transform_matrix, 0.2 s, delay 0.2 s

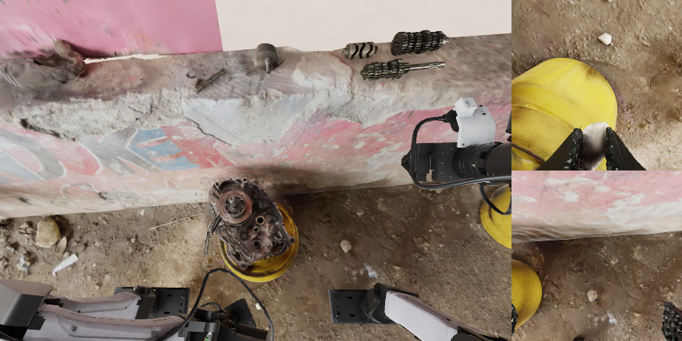R 276 -344 560, 50 -1 -87, 1 -100 2, 94. L -22 48 288, 8 -21 -98, -45 87 -22, 18. Camera 51 1 966, 45 2 -89, 1 -100 -1
right matrix: 0.868 0.010 0.496 0.276 0.017 -1.000 -0.011 -0.344 0.496 0.018 -0.868 0.560; gripper: 0.094
left matrix: -0.890 -0.449 0.080 -0.022 -0.456 0.866 -0.207 0.048 0.024 -0.221 -0.975 0.288; gripper: 0.018

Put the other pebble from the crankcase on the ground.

right matrix: 0.868 0.010 0.496 0.276 0.017 -1.000 -0.010 -0.344 0.496 0.018 -0.868 0.560
left matrix: -0.887 -0.457 0.074 -0.024 -0.460 0.857 -0.233 0.044 0.043 -0.241 -0.970 0.222; gripper: 0.013
